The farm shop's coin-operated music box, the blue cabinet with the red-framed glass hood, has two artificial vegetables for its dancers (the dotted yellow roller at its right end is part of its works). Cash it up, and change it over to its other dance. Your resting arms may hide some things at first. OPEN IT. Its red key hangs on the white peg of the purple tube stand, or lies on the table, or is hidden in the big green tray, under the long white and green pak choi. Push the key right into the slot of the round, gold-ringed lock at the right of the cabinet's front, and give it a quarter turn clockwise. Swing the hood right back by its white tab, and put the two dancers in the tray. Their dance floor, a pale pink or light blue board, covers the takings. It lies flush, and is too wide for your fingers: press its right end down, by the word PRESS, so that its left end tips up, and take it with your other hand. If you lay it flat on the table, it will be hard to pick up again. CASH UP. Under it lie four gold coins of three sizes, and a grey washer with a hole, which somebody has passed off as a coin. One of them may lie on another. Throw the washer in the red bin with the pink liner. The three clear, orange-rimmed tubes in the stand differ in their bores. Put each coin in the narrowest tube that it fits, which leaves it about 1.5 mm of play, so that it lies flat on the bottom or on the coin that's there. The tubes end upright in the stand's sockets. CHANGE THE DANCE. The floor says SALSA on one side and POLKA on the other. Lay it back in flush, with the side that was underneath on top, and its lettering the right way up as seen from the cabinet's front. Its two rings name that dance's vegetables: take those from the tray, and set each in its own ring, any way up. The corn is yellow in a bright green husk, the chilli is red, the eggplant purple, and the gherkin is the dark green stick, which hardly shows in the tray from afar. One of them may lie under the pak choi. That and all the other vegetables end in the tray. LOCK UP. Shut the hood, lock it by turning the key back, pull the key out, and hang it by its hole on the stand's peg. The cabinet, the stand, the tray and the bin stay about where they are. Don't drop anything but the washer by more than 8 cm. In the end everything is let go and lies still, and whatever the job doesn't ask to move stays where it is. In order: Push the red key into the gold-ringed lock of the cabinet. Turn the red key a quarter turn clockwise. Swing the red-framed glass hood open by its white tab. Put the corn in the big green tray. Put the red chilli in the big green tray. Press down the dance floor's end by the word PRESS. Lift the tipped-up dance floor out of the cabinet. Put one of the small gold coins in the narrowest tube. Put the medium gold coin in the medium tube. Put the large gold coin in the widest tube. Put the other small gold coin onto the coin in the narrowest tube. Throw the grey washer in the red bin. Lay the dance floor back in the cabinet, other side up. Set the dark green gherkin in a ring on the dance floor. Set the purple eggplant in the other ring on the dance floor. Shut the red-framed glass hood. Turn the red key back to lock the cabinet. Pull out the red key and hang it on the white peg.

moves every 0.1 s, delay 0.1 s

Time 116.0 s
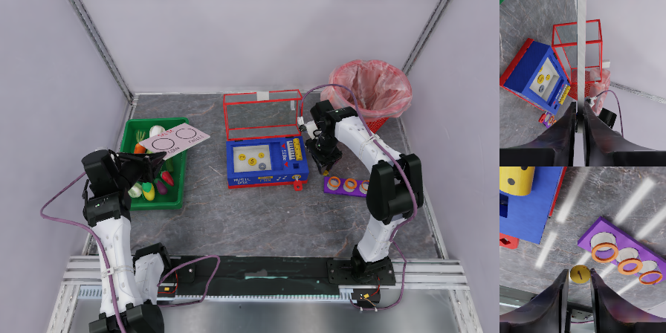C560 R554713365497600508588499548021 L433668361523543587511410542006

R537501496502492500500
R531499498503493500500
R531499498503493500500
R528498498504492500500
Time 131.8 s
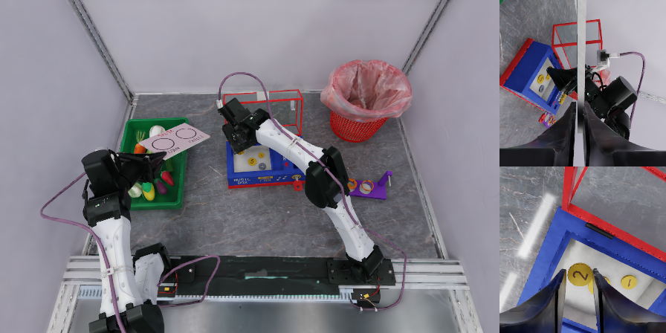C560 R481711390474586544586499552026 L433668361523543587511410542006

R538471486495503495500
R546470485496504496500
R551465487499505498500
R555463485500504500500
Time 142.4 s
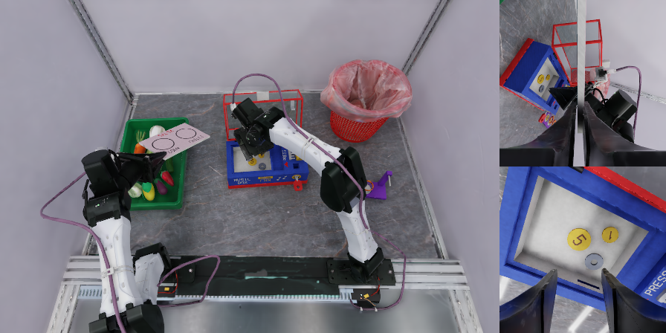C560 R494712381481591536587499550045 L433668361523543587511410542006

R494512509505501502500
R496510508504501501500
R496508507504501501500
R496507507504501501500
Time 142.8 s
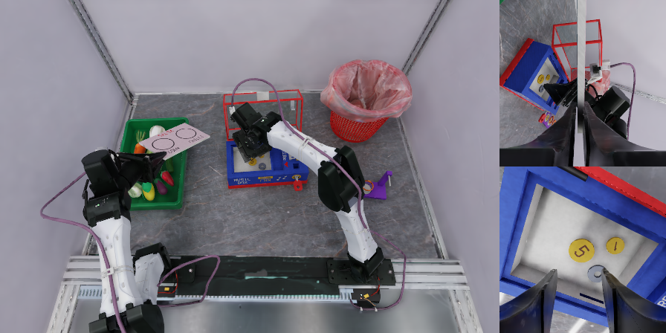C560 R493715382480591537587499550045 L433668361523543587511410542006

R497510506503501501500
R498510505503501501500
R498508506503500501500
R498505506
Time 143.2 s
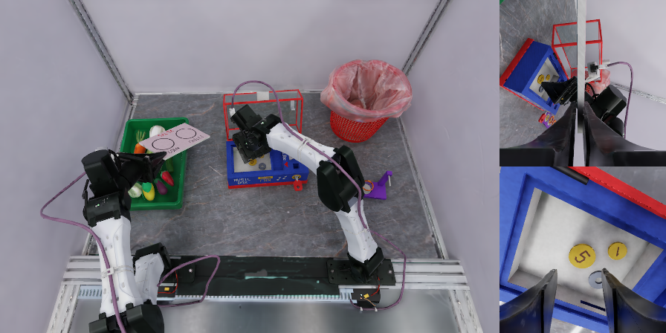C560 R493718382480591537587499549045 L433668361523543587511410542006

R497501506503500501500
R498500506
R498500505
R499500505
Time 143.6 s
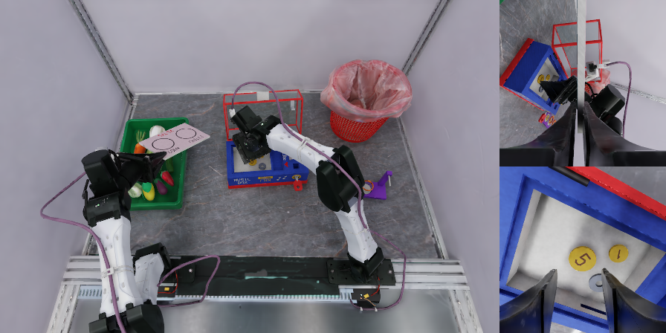C560 R492718382479590538587499549045 L433668361523543587511410542006

R499501504
R500501503
R501501502
hold
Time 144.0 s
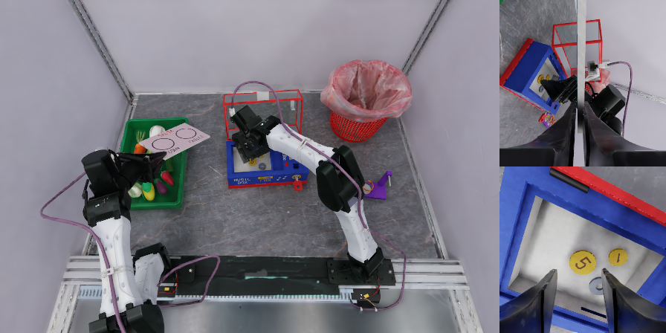C560 R492718383479589539587499549045 L433668361523543587511410542006

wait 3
R501504500
R502508501499500499500
R502510502
R502507503
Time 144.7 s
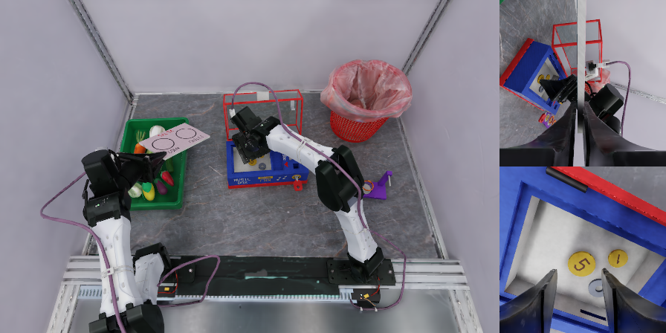C560 R492720383480590539587498549045 L433668361523543587511410542006

R502506503499500499500
R502505503
R501506503
R501505503499500500500
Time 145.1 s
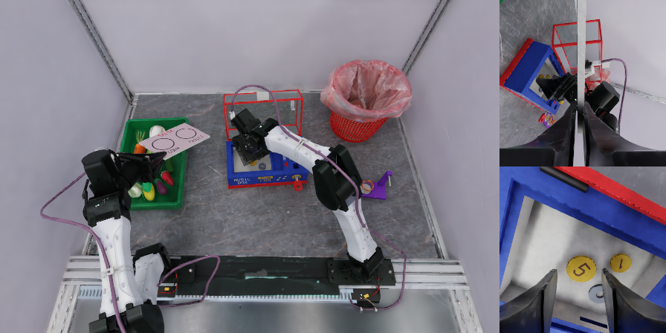C560 R492723383481591538587498549045 L433668361523543587511410542006

R500502503
R500502503
R500502502
R500502502
R500502502
R500502502
R500502502
R500502502
R500497502
R500492503
R500492503
R501492502
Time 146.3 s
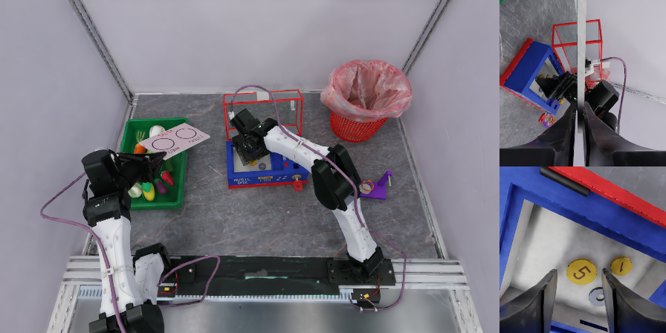C560 R492723384481591538587498549045 L433668361523543587511410542006

R502492501
R502492501
R502495501
R502497501
R502499501
R502501501
R502501501
R502501501
R502501501
R502501501
R502501501
R502501501
R502501501
R502501501
R502501501
R502500501
R502500501500501500480
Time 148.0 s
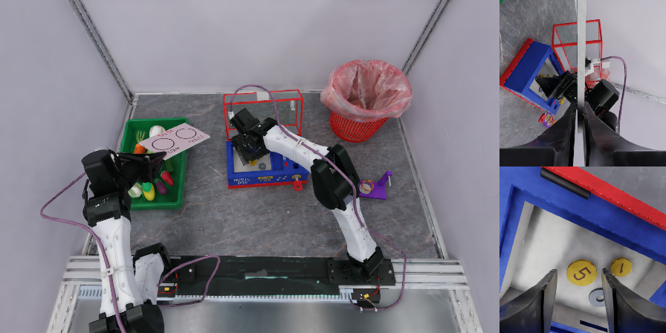C560 R492723384481591537587498549045 L433668361523543587511410542006

R502500501500501500480
R501500501500500500485
R500500499500500500494
R500500499500500500494
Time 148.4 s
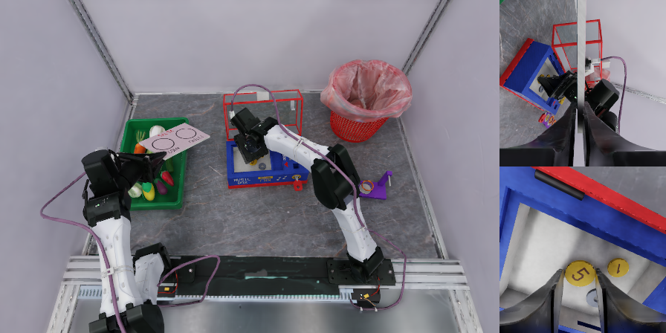C560 R492723384482591537587497549032 L433668361523543587511410542006

R500500499500500500494
R500479499500500500504
R499459498
R501442498
R501430500
R517443493499498499500
R534460486496497496500
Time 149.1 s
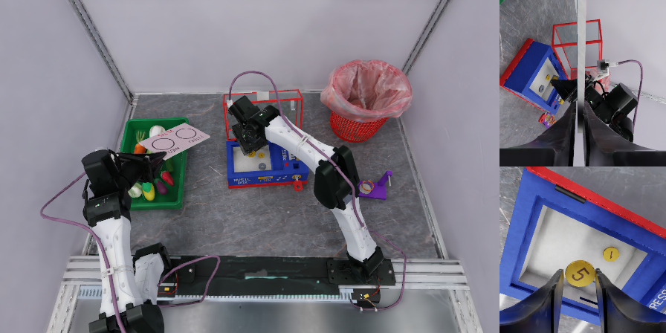C560 R491709386479590539587498549032 L433668361523543587511410542006

R543476482494496494500
R549477481495495495500
R549473481498494497500
R548473480499493499500
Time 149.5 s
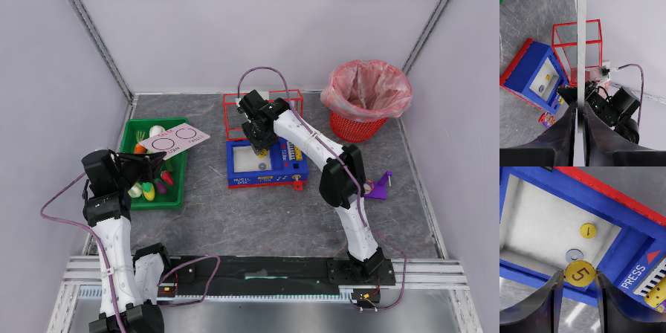C560 R503708383485594532586496551032 L433668361523543587511410542006

R534475485501494500500
R533479487501493500500
R534483487500493500500
R542486484499492499500
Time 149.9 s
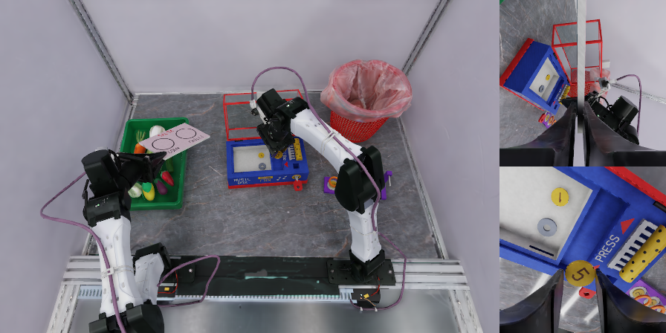C560 R515706379487595527584496555032 L433668361523543587511410542006

R533482490501494500500
R533481490502493500500
R533483488501492500500
R540488483499492499500
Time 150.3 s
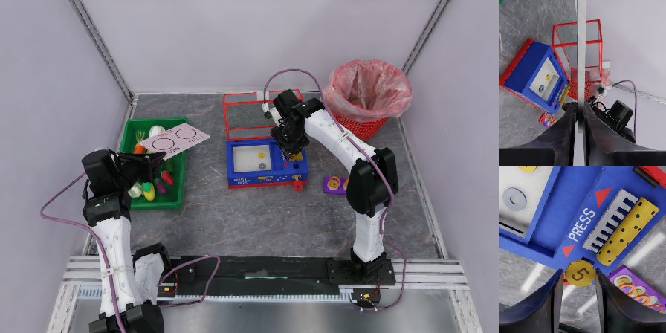C560 R528707376488597523580496559032 L433668361523543587511410542006

R533486488500494500500
R533487488500494500500
R533489486500492499500
R540493481498491498500
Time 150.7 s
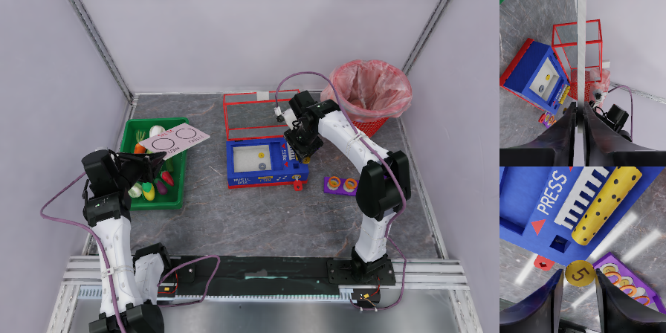C560 R539708373489597520578496562032 L433668361523543587511410542006

R533490485500493499500
R533491486500493499500
R533493485499492499500
R540496482498492498500
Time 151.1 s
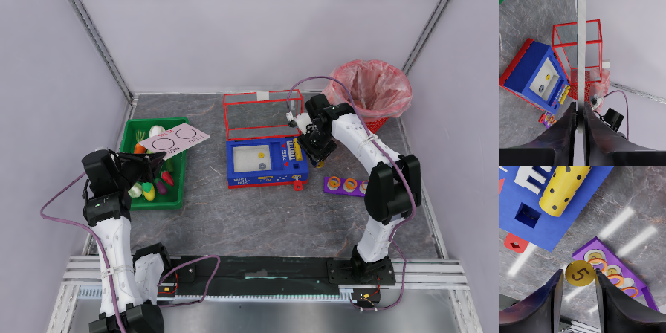C560 R549709371491598517576496565032 L433668361523543587511410542006

R531494486499493499500
R531495485499493499500
R531496485499492499500
R538500482498491498500
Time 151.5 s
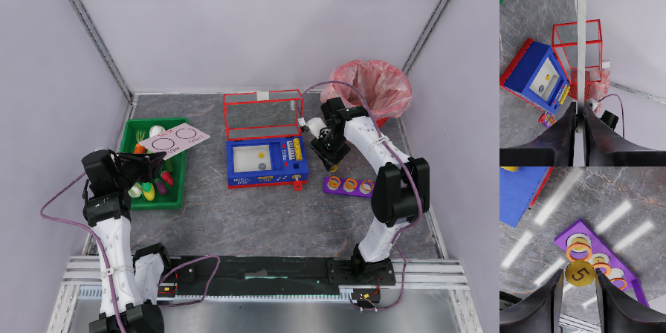C560 R561712367493599512572497569032 L433668361523543587511410542006

R531497486499493499500
R530497488500492498500
R531497488500492498500
R538500485499492498500
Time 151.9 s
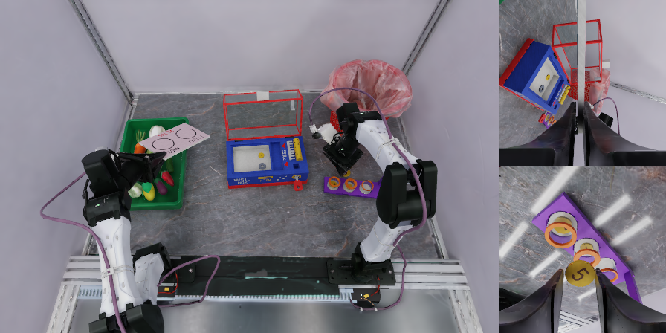C560 R572715364494600508569498572032 L433668361523543587511410542006

R531497488500494498500
R530497489500493498500
R527496490501491497500
R529497489500492497500
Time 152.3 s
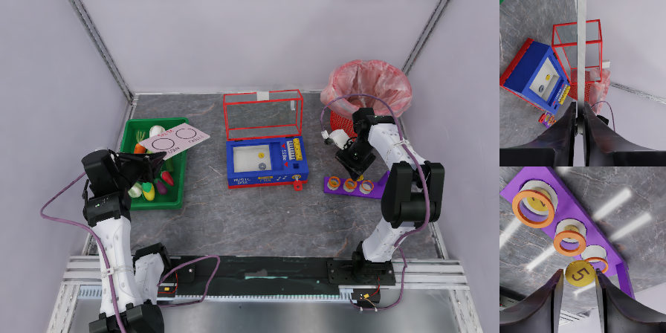C560 R582717362495600505567500574032 L433668361523543587511410542006

R529497489500494497500
R522495491501494497500
R513498493501495497500
R507500494501496498500
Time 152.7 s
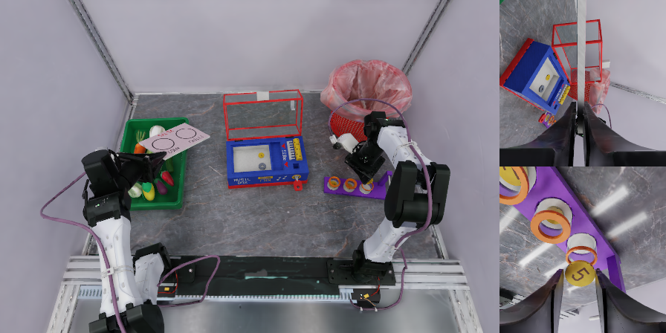C560 R590720360496600504564499577032 L433668361523543587511410542006

R504501495501497498500
R504501496501498498500
R504501496
R504502496
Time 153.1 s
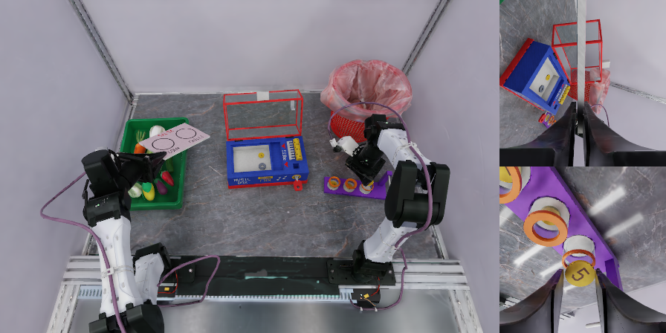C560 R591722359497600504562499578032 L433668361523543587511410542006

R504503495
R503502495
R502500495
R502498495
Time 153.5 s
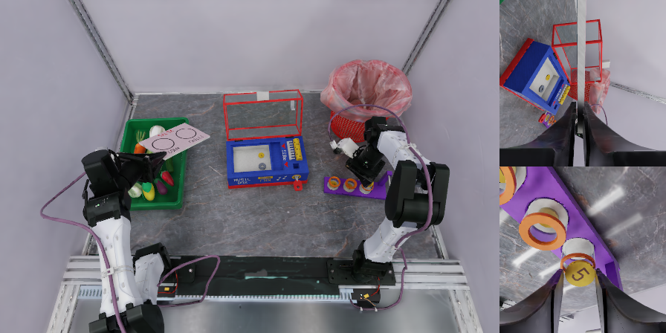C560 R592724359497600505562498578032 L433668361523543587511410542006

R502497495
R501497494
R501496494
R501497494
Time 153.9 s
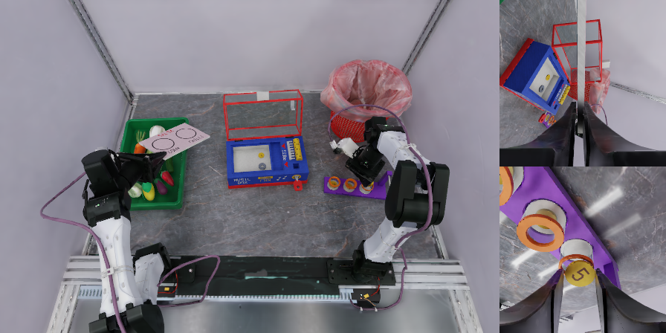C560 R592724359497600505562497578032 L433668361523543587511410542006

R501496496
R500496496
R500496497
R500496498
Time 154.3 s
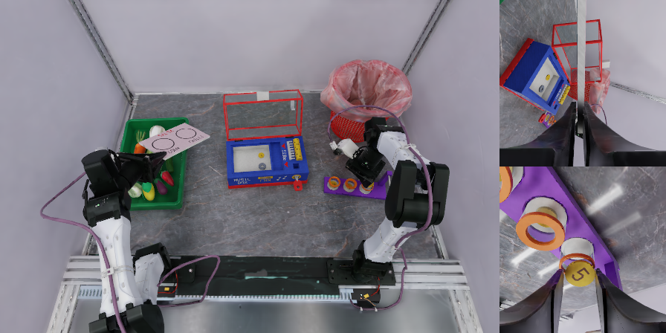C560 R592724359498600504562498579032 L433668361523543587511410542006

R500496499
R500498499
hold
hold
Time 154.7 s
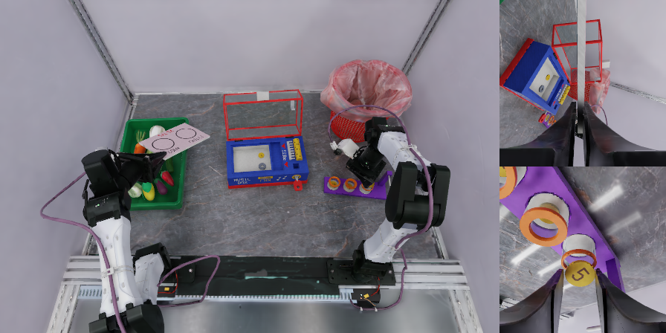C560 R592723358498600505562498579032 L433668361523543587511410542006

hold
R499502501499499499500
R498505501498499498500
R497507501497499497500
R497509501497499496500
R497509500497500497500
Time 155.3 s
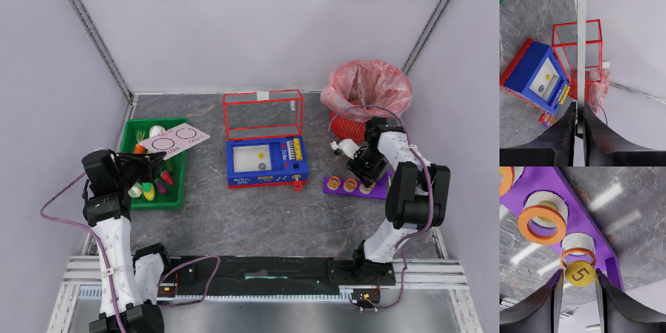C560 R593723358500600504562497579032 L433668361523543587511410542006

R496509501497500498500
R495510501497500499500
R495510501497501500500
R495510501
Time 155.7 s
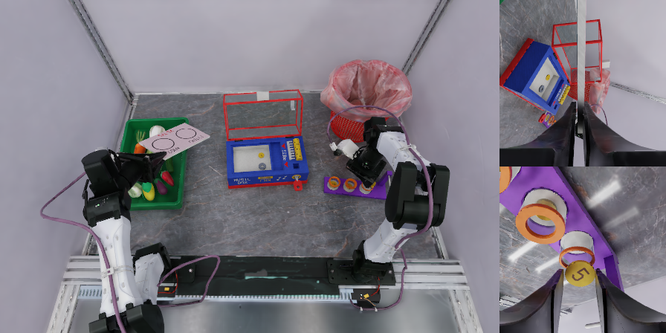C560 R593723358501600504561496579032 L433668361523543587511410542006

R495510501
R496508501
R497504502
R499501502
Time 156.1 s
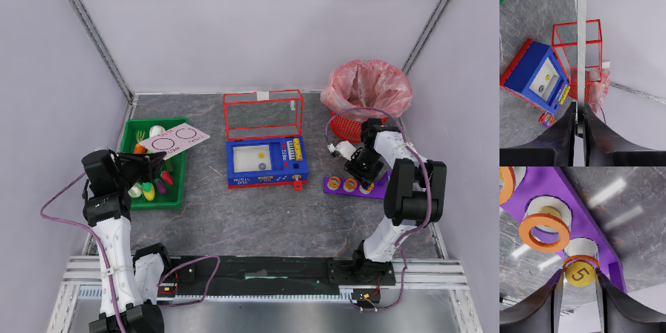C560 R592725358501600501561499579032 L433668361523543587511410542006

R500499502
hold
hold
hold
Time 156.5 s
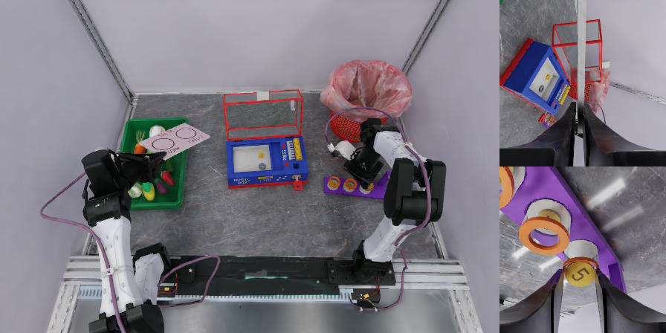C560 R592725358501600501562498579032 L433668361523543587511410542006

R500499501500499500514
R500499501500499500508
R500499501500499500506
hold
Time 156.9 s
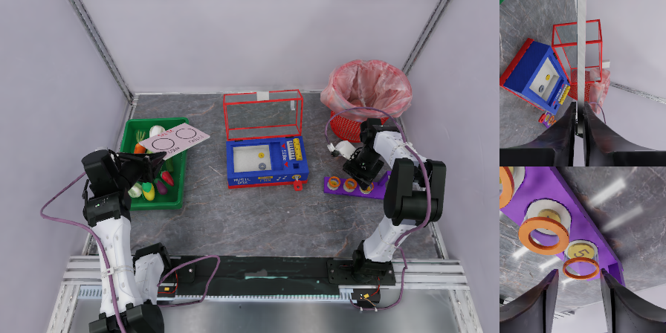C560 R592725358501600501562498579040 L433668361523543587511410542006

R500479501
R499459501501500500500
R487445505503503501500
R476439509506506502500
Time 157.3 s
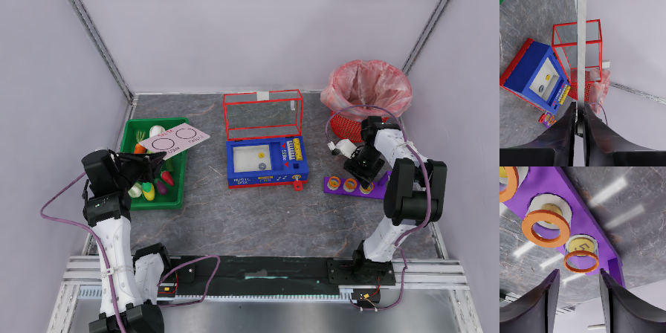C560 R592721359501600501562499579040 L433668361523543587511410542006

R463449507507510503500
R457461505507513504500
R456471505507516506500
R467478504505514506500
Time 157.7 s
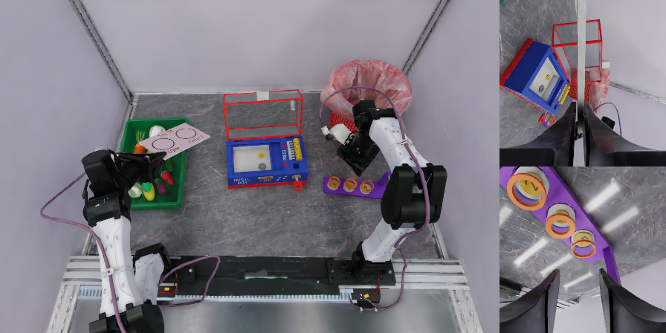C560 R580709363501600507566494575040 L433668361523543587511410542006

R467481509507515506500
R464484512509516506500
R456486514510517507500
R463488514509514506500
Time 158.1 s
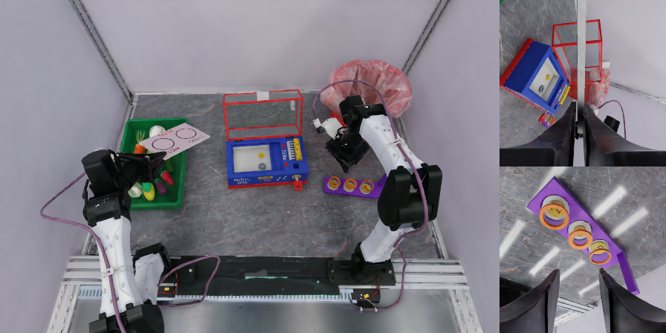C560 R569706365499599511575493566040 L433668361523543587511410542006

R464486518510515506500
R463485522511516506500
R456485524512517506500
R464489521510513505500
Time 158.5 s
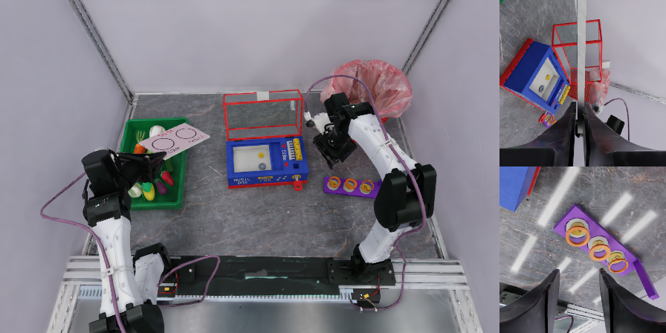C560 R559704367497598517581492558040 L433668361523543587511410542006

R465489521510514505500
R466487523510516505500
R460484526512517506500
R465486523511514505500
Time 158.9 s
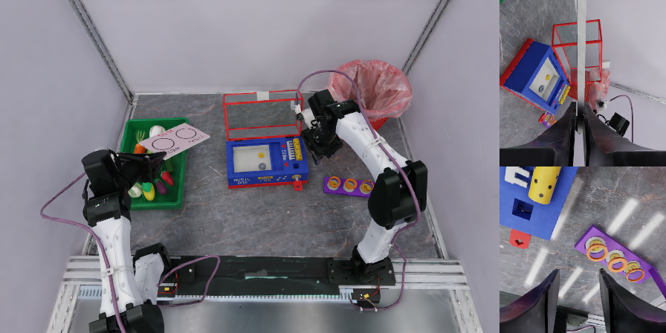C560 R548702371496597523587492549040 L433668361523543587511410542006

R466486522511515505500
R465485523511516505500
R459483526512517505500
R466485523511514505500
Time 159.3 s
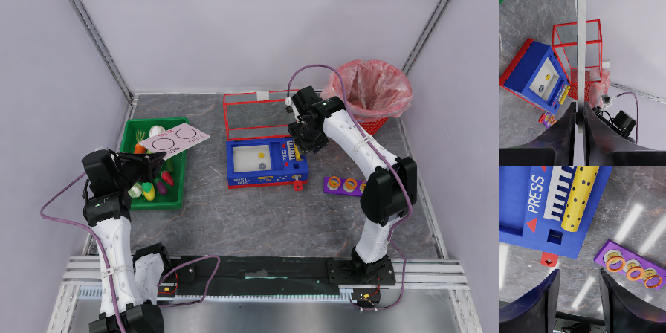C560 R536700376496595530592492539040 L433668361523543587511410542006

R466487522511515505500
R466488523511516505500
R459487526512517506500
R466489522511514505500
